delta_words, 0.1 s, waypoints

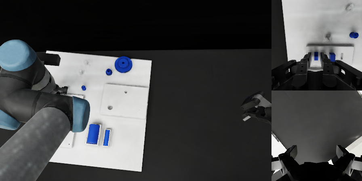R 271 539 117, 2 100 1, 77 -1 -64, 85. L -269 809 286, 0 100 0, 99 0 -10, 22. Camera 848, 0 93 36, 100 0 0

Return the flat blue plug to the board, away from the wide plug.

R right 0 L down 2 near 2 tipaway 0 close 22
